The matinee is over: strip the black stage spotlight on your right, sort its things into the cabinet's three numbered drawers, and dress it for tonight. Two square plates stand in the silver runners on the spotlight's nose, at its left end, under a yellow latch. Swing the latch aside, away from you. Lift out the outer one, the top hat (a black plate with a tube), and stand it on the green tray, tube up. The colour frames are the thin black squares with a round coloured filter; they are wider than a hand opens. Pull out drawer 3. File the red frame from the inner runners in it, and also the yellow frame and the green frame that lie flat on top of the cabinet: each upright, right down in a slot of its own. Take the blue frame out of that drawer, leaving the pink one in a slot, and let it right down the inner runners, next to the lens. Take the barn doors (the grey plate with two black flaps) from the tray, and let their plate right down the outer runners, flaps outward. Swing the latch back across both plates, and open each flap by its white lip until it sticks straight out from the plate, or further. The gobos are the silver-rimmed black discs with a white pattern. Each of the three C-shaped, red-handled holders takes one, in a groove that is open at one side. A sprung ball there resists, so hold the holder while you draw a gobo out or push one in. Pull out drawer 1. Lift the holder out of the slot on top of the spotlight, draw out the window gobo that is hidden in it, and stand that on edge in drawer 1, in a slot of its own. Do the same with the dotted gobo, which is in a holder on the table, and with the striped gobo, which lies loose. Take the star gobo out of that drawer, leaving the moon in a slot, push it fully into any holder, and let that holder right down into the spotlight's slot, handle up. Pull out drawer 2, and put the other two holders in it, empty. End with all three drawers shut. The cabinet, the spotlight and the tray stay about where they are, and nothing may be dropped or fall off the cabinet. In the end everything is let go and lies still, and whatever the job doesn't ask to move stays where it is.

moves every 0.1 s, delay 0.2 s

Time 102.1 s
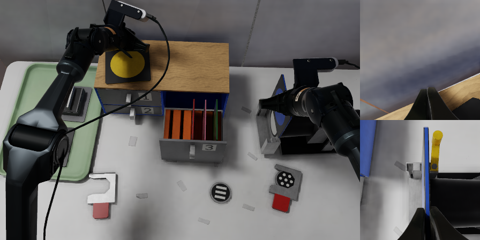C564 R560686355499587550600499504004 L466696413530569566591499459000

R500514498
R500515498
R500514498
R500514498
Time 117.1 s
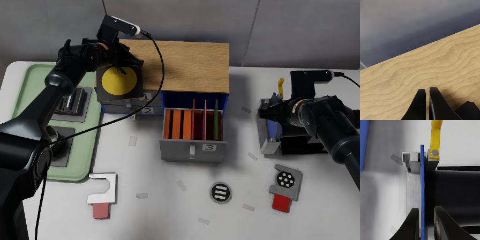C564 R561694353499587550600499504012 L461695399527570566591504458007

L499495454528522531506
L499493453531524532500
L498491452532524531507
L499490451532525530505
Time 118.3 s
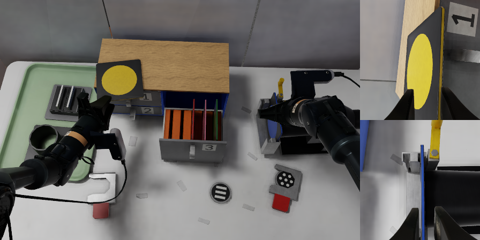C564 R561694353499587550600499504012 L454698361539526589508595469020

L500503497
L500504497
L500504497
L500504496
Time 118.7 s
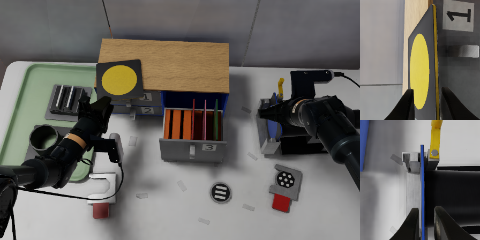C564 R561694353499587550600499504012 L454698362540524589504596473020

L500503497
L500502498
hold
hold
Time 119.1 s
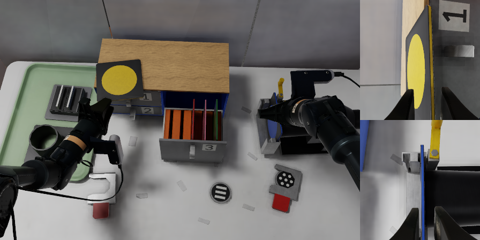C564 R561694353499587550600499504012 L454699361540524589504596472020

hold
hold
L502501506
L504502511
L507503518
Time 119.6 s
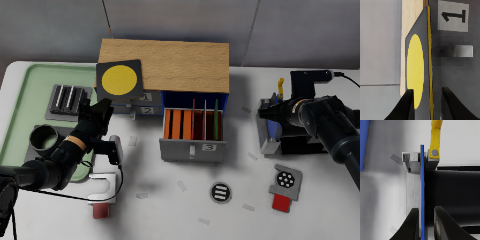C564 R561694353499587550600499504012 L454700361540524589504596472020

L510501523
L511502521
L510502518501500500500
L508501512
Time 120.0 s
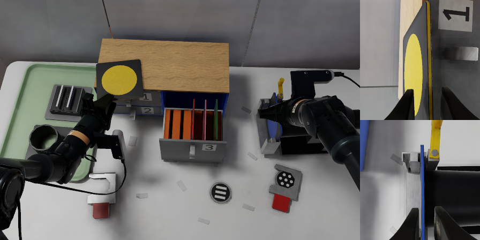C564 R561694353499587550600499504012 L456701366539524589504596472020

L506499508
L504495505
L504494504
L503491503
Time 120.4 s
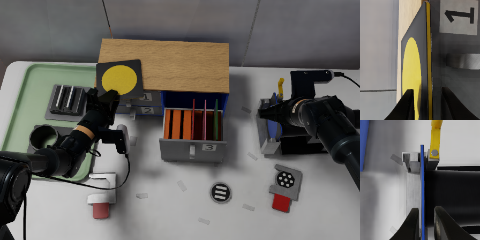C564 R561694353499587550600499504012 L457702369539523589505596473020

L504487503
L503480503501501500490
L504475503501501499490
L504477503501501499492
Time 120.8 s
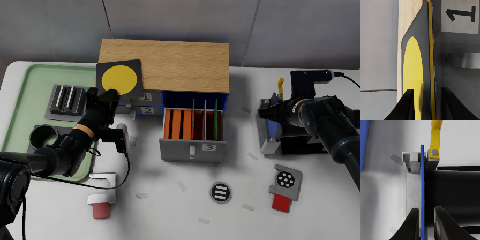C564 R561694353499587550600499504012 L457701369538525589504596472016

L504480504
L504485503
L504488503
L504490502
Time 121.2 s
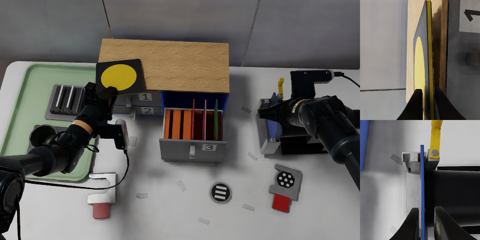C564 R561694353499587550600499504012 L457697370538525589504596472007

L504490502
L504490502
L504490503
L504491502501501499492
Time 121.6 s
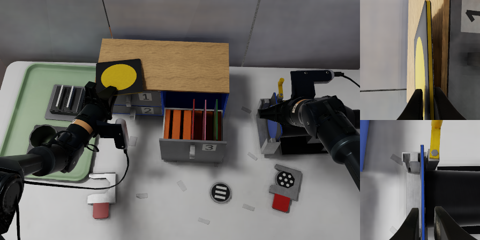C564 R561694353499587550600499504012 L457697370538525589504596472007

L503494501501501499492
L502499500
L501503499
hold
